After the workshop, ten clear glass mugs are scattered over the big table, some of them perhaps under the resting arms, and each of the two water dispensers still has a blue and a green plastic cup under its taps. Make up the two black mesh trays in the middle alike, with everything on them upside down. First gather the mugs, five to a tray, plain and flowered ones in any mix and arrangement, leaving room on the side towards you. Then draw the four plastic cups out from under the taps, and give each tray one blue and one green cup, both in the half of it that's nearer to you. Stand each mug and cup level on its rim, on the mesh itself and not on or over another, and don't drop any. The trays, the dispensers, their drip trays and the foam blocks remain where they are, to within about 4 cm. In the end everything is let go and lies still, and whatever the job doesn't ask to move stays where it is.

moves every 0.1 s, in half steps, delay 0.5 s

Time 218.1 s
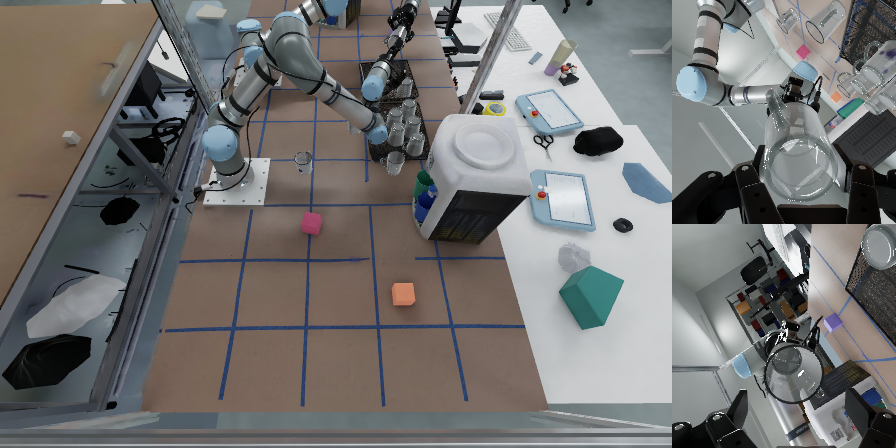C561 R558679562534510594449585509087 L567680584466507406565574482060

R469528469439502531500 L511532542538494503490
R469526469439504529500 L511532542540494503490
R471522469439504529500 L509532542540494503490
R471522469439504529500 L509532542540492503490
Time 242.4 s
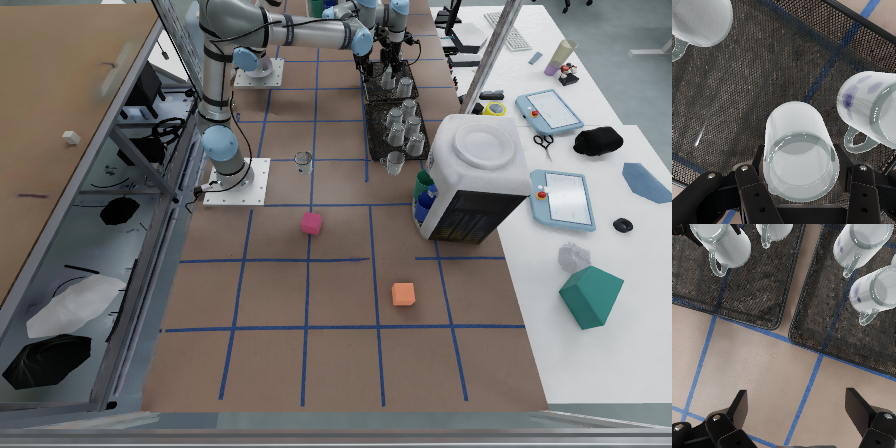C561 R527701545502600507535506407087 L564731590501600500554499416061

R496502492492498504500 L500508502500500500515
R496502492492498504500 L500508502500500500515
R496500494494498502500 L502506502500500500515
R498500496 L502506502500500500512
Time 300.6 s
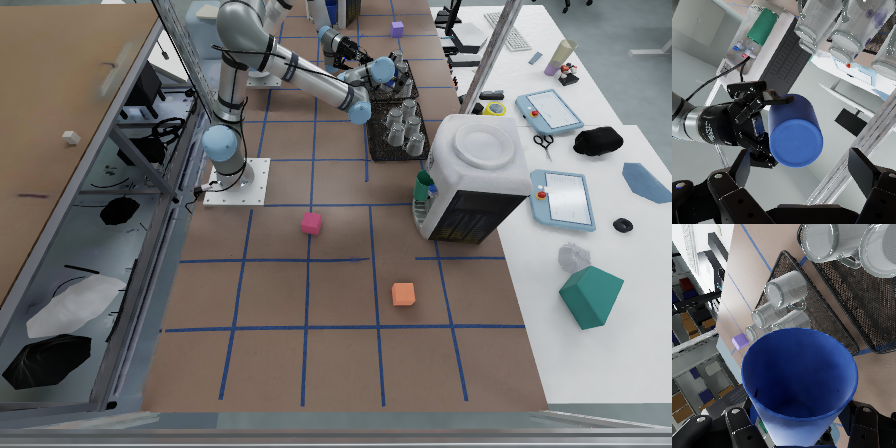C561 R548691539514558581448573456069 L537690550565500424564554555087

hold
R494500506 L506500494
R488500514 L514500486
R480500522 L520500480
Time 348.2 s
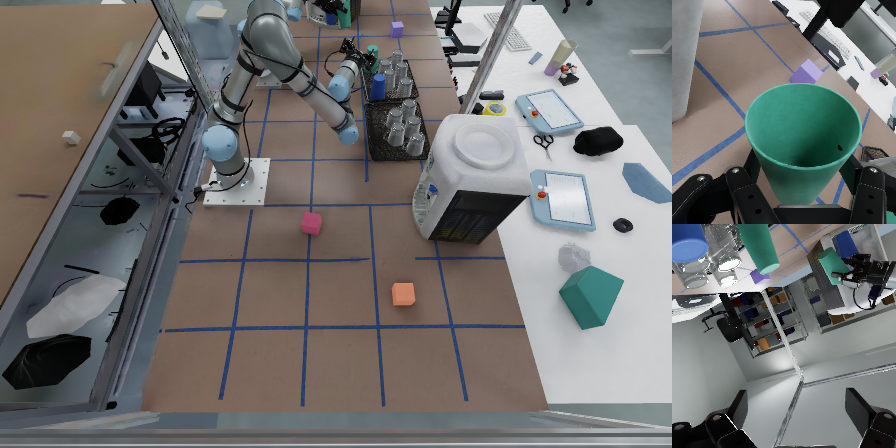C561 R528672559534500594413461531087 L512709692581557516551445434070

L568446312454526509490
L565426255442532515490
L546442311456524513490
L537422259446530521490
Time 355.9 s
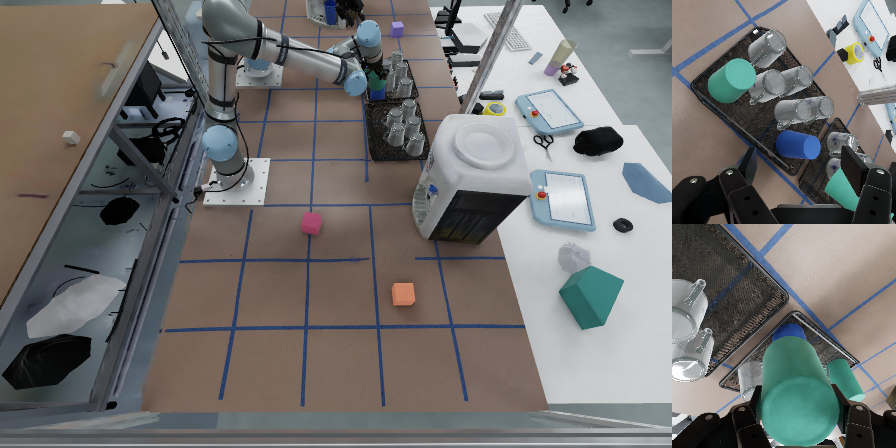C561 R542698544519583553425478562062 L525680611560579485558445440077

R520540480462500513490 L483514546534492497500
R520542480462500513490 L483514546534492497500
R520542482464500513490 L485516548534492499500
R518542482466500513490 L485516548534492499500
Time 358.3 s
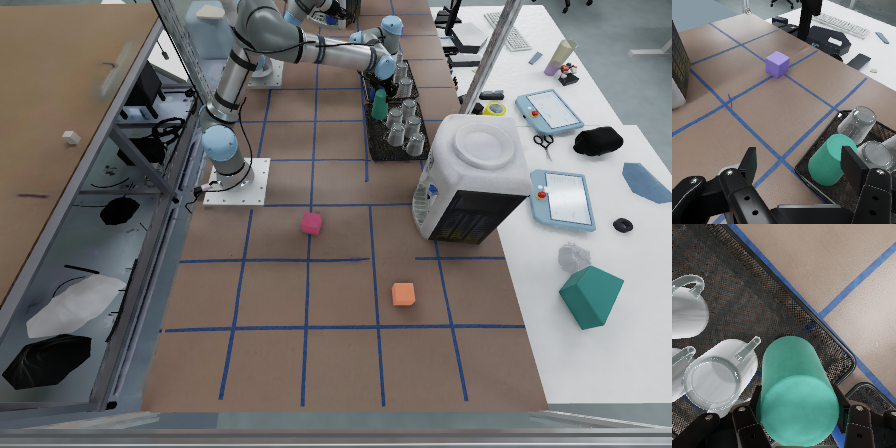C561 R550723536500600501427500568062 L515689638561562549569490428077

R500508498 L496506512508498500500
R500508498 L496506510508498500500
R500508498 L498506510506498500500
R500508498 L498506510506498500500
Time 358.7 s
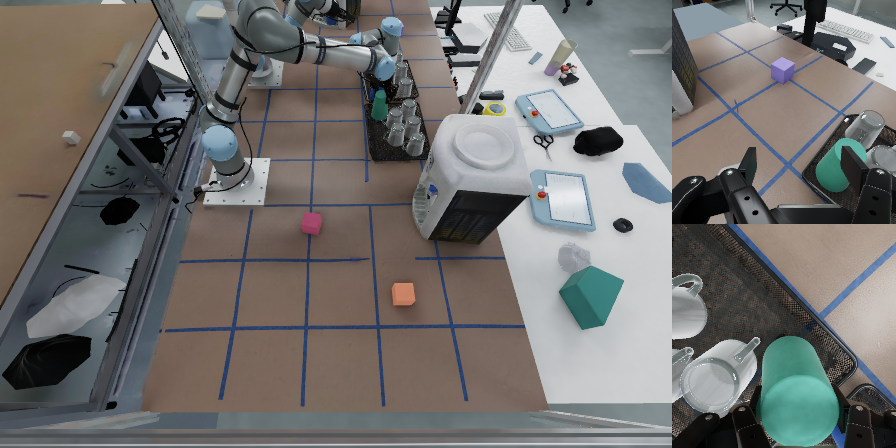C561 R550724536500600501427500568062 L515689640561559553570493429077

R500508498 L498504508506498502500
R500506498 L498504508
R500506498498500500514 L498504508506498502500
R500504498498500500512 L498504508
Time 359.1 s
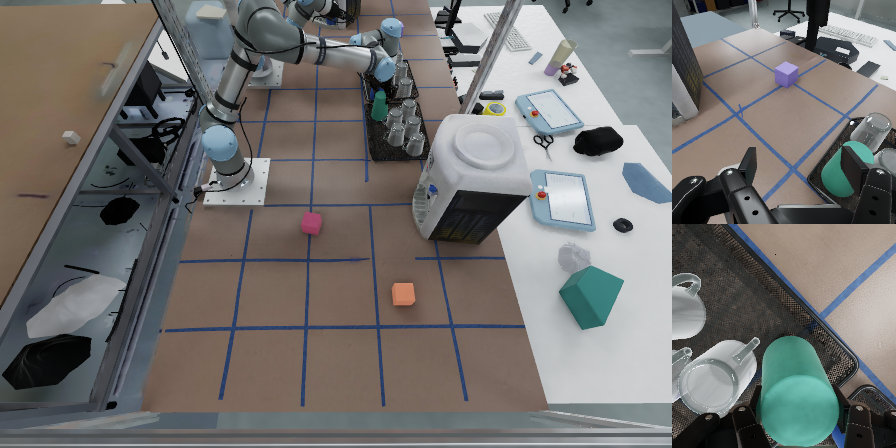C561 R550725536500600501427500568062 L514689642560557556570495429077

R500504498498500500512 L498504508506498500500
R500504500500500500512 L498504508
R500504500500500502512 L498504508506500500500
L498506508506500500500
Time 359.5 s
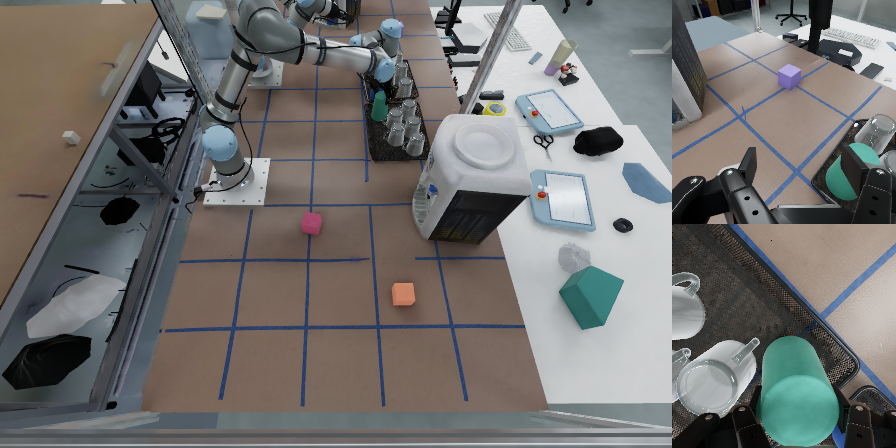C561 R550726536500600501427500568062 L514690642560556558571497429077

L498504506
L498504506
L500504504
hold
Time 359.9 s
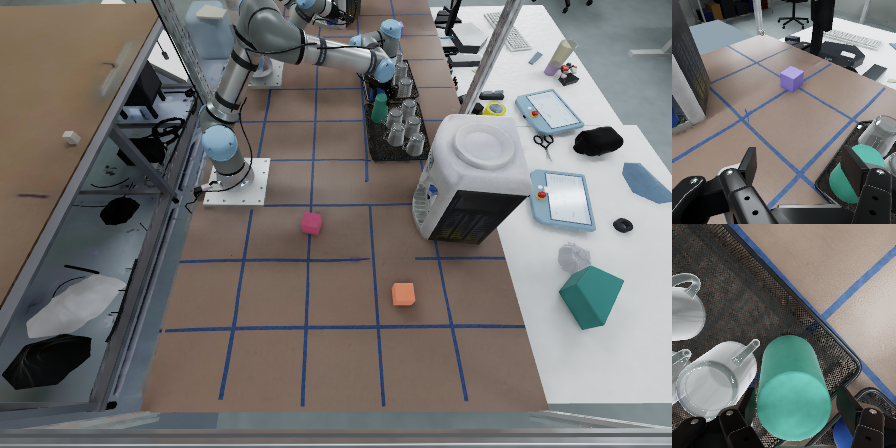C561 R550726536500600500427500568074 L514690643560554559571498430077

hold
hold
hold
hold
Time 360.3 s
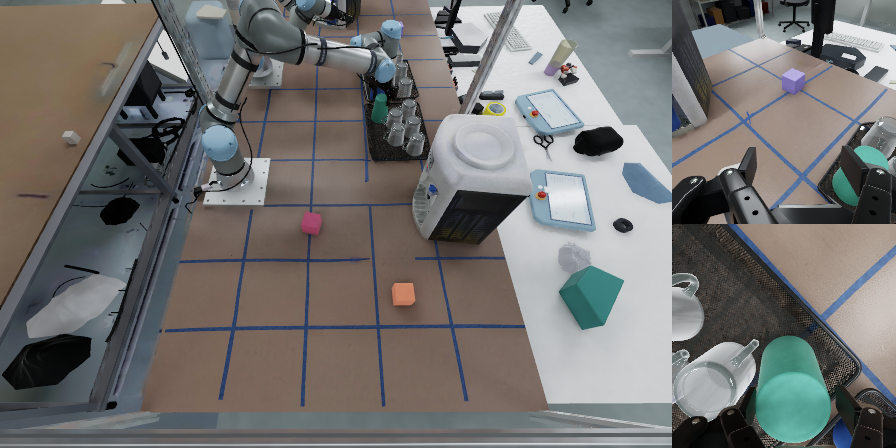C561 R550727536500600500427500568074 L513690644560553560571499430077

hold
hold
hold
hold
L500502506
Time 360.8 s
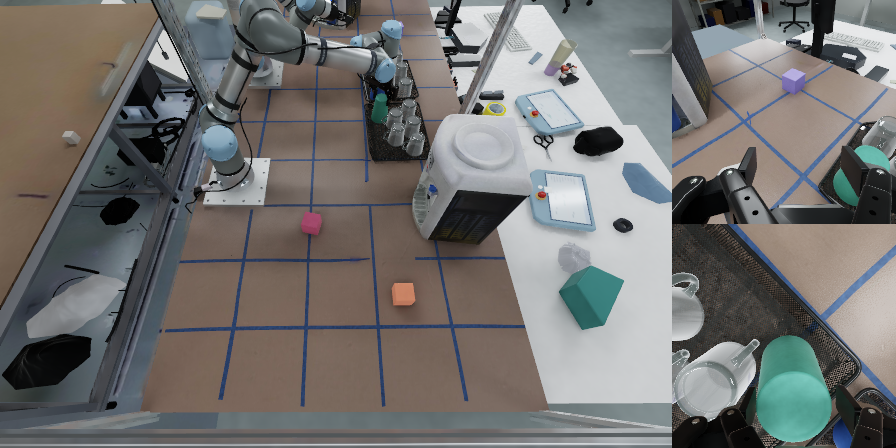C561 R550727536499600500427500568074 L513691644560553560571500430077

L502512522498498502500
L505526550496498504500
L506546582494498508500
L504564616492500510500
L497578648492500510500
L486588676490500510500
L470592699490500508500
L453590715492500506500
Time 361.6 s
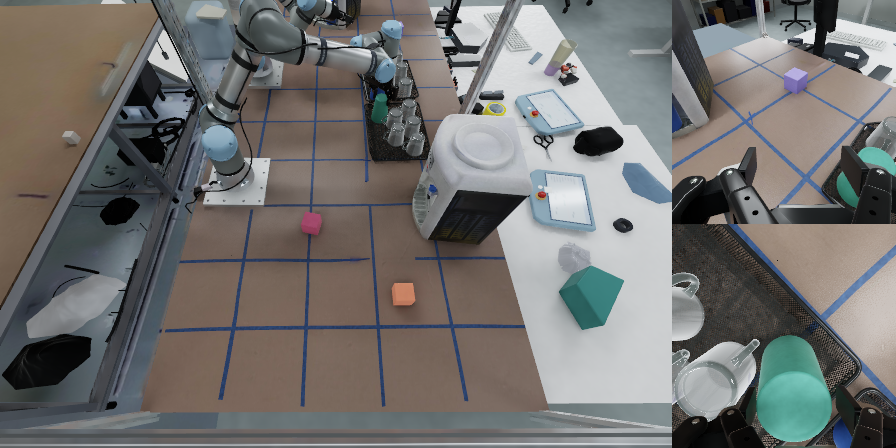C561 R550727536500600500427500568074 L514692647559554561572500430077

L433586721492500502500
L413578722
L397566716498502496500
L382554703502502494500
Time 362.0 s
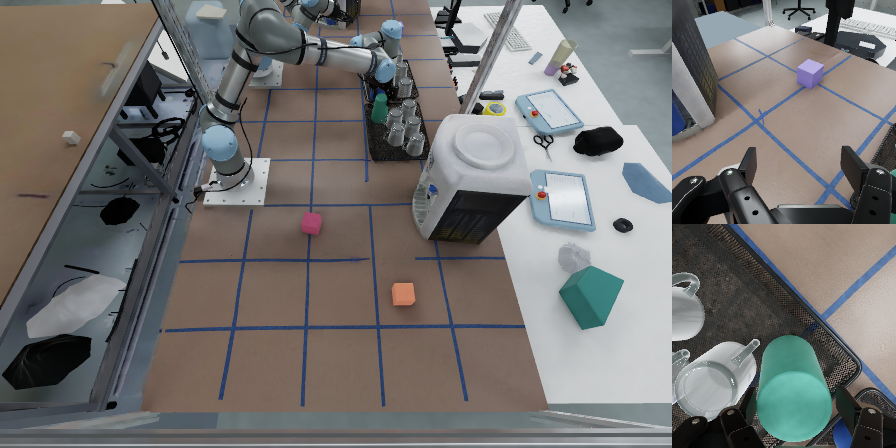C561 R550727536500600500427500568074 L514700664556558559572501431077

L372542687506502492500
L370530665510502490500
L373520641512500490500
L382512615512500492500
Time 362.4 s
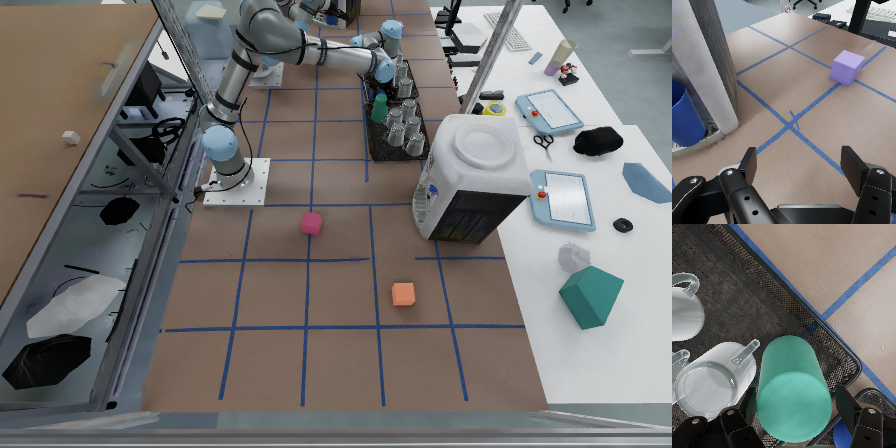C561 R550727536500600500427500568074 L507711690555561557572500431077

L402506588510500492500
L425504562508500494500
L453502537506500496500
L472500521
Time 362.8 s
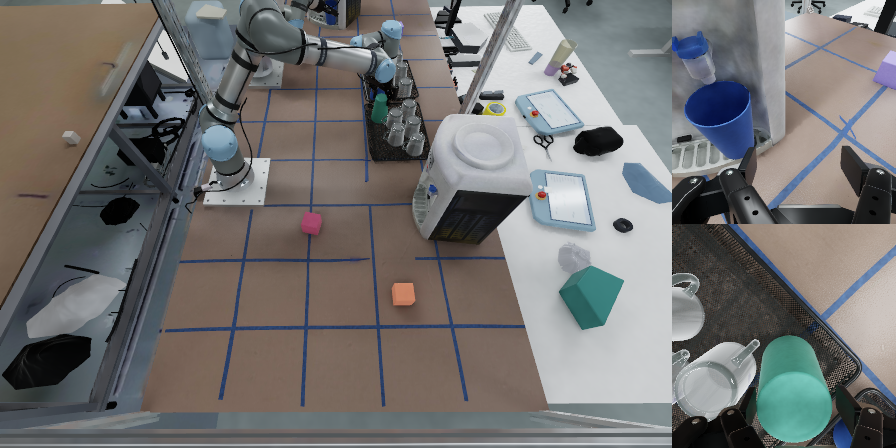C561 R550727536500600500427500568074 L493717714557559558571499430077

L486500508
L494500502
hold
hold
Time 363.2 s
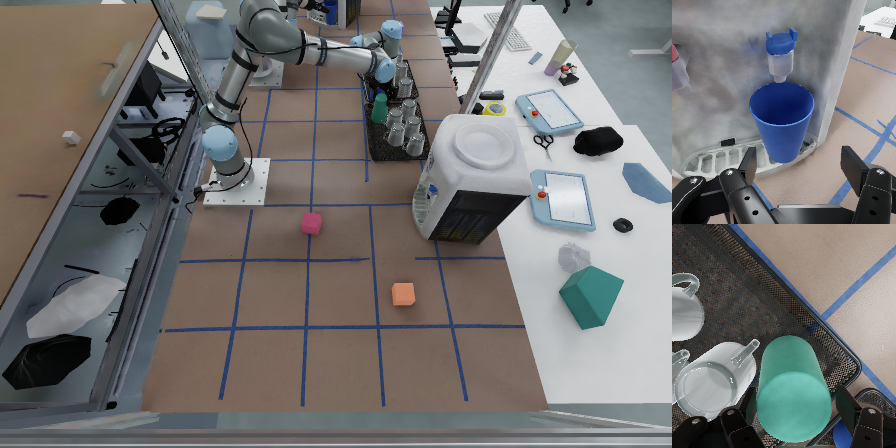C561 R550727536500600500427500568074 L481718726559554560572500430077

hold
hold
R500494500 L506506506
R500490500 L514512514
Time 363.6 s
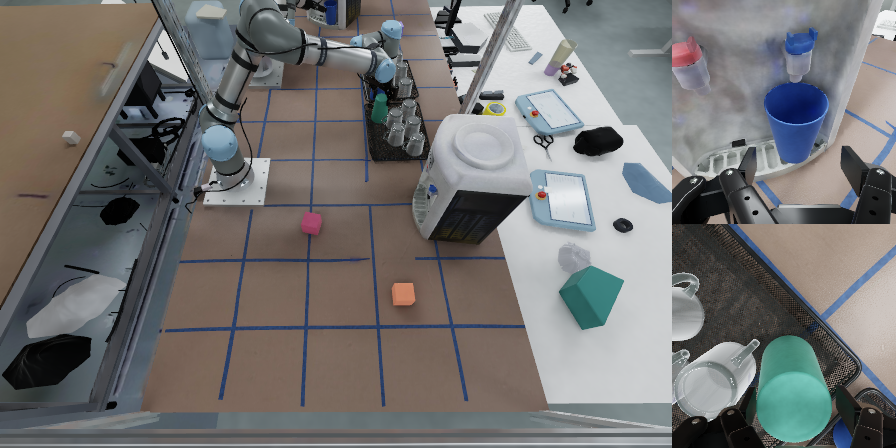C561 R550727536500600500427500568074 L478718728559553561572500430077

R500484500 L520518520
R502480500 L525522525
R502478500 L527524527
R502476500 L529524529
R502476500 L529524529
R502476500 L529524529
R502476500 L529524529
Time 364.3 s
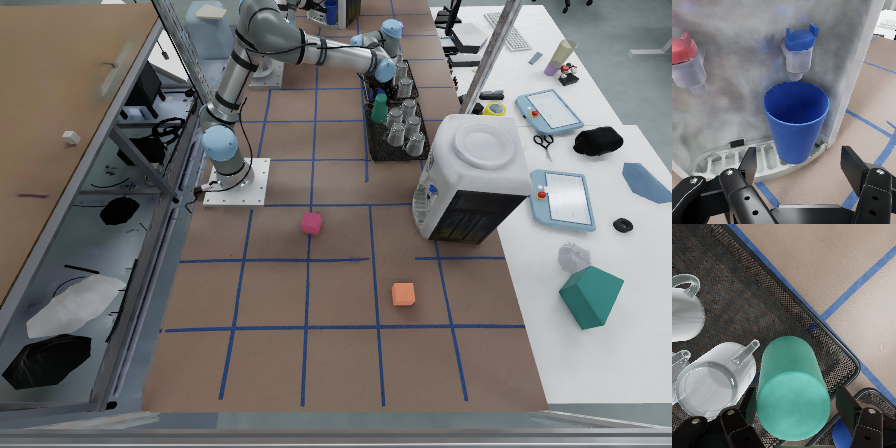C561 R550726536499600500427500568074 L479719729559553561571500430077

R502476500 L529524529
R502476500 L529524529
R502476500 L529524529
R500474500500500498500 L531524529
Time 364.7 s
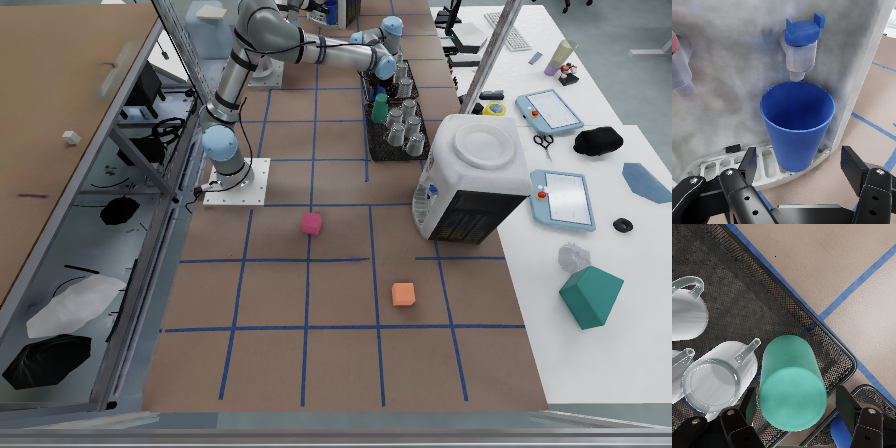C561 R550723536499600500427500568074 L482722732559553561571500430077

R500472500502500498500 L531524529
R500476500 L527520525
R500478498504502496500 L522516522
R500480498504502496500 L518514518
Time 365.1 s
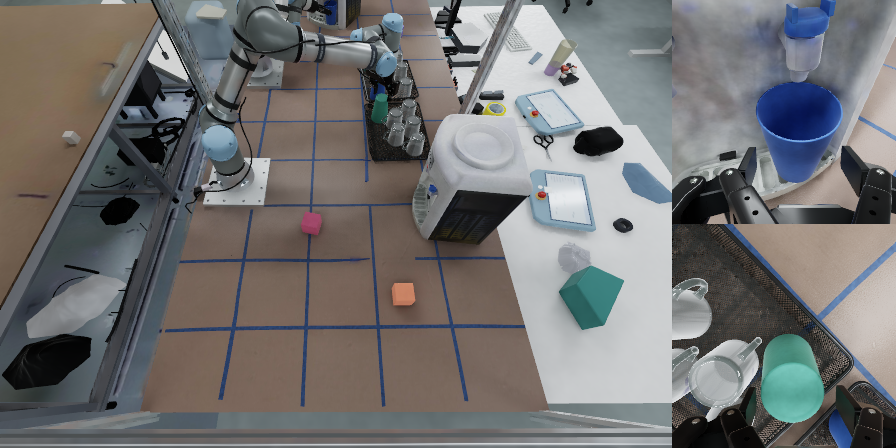C561 R550721536499600500427500568074 L486725735559553561571500430077

R500480496506504494514 L514510514500500500460
R500480494508504492514 L510508510500500500460
R498480492510504492514 L506504508500500500460
R498480492512506490514 L504502504
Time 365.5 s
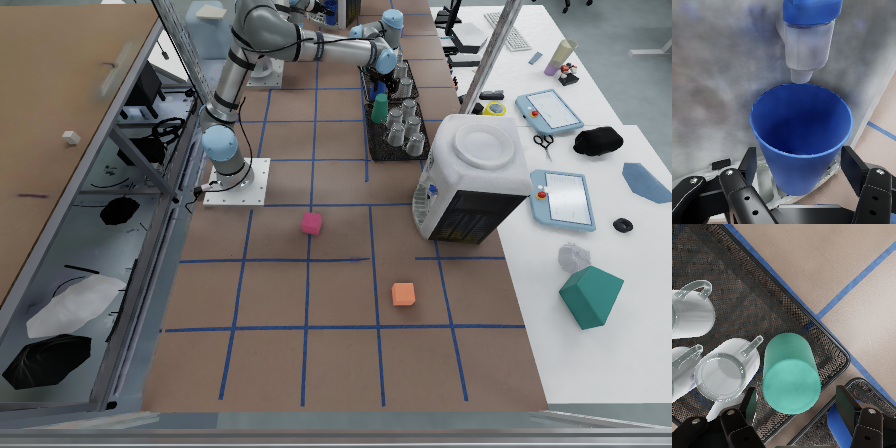C561 R550718536500600500427500568074 L489728739559553561571500430077

R498480490514506490500 L502498500500500500460
R496480490516508488500 L500492496500500500460
R496482488518508488500 L494488488500500500460
R496482488520508486500 L490484478
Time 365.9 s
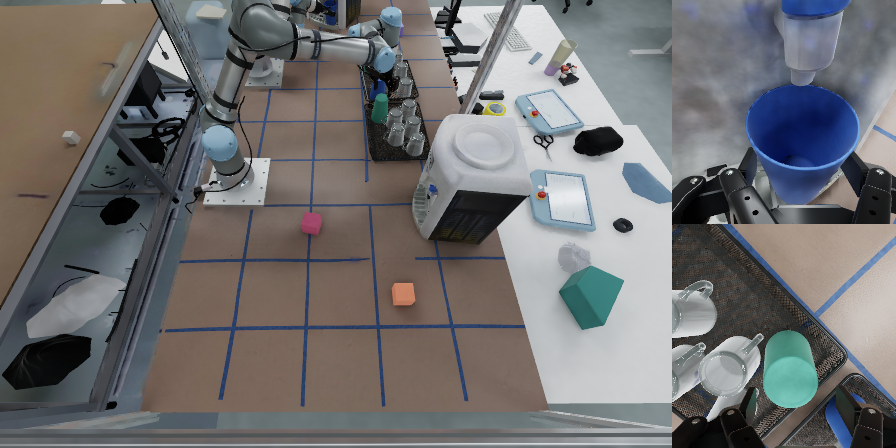C561 R549715536502600503427500569079 L491729740559553561571500430073

R496484488520508486500 L483484470
R496484486522508484500 L479486464
R494484486522508484500 L477488462
R494484486524510483500 L477490460
